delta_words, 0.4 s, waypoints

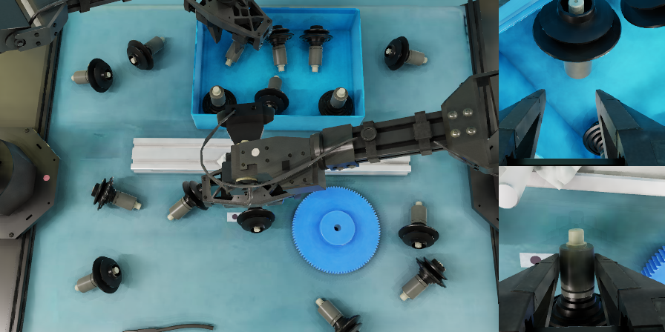R -9 758 156, 4 100 -1, 100 -4 8, 25. L -55 732 446, -4 100 -2, 84 2 -53, 34. Camera 801, -2 96 27, 100 2 0

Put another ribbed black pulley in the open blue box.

R right 36 up 93 away 72 tipnear 1 ccw 32 tipleft 2 close 25 L left 60 up 47 away 12 tipaway 1 cw 2 tipright 2 open 1
